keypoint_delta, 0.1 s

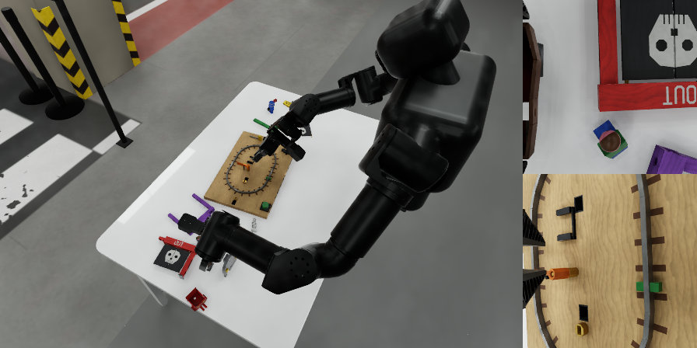R -22 991 892, -47 86 20, -41 -1 -91, 20. L -177 1056 484, -23 97 9, 37 0 93, 100. Camera 1082, 0 78 63, 100 0 0

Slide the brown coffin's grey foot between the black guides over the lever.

R500500500502500504498500496 L500500500485500463514500537
